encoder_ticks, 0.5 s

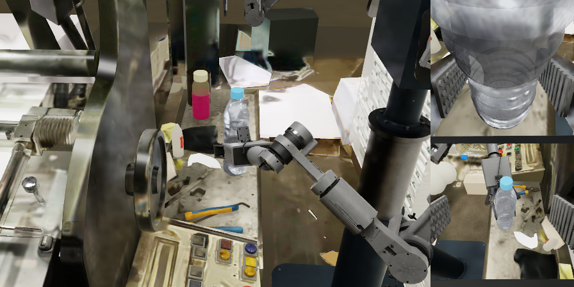R joints -39 87 110 -113 84 120 -19, 375 -62 379, -2 81 -58, 100 3 0, 79. L joints 70 98 -83 -108 -55 72 39, 382 101 89, 21 -85 -48, -97 -23 0, 55. Camera 381 1021 699, 5 -84 -55, -100 -6 0
1608,3035,3300,763,3001,3413,1828,79,2848,3161,1109,819,1422,2871,2494,55

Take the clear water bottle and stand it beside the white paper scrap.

1607,3037,3297,765,2999,3413,1828,81,2854,3137,1132,831,1400,2834,2502,44
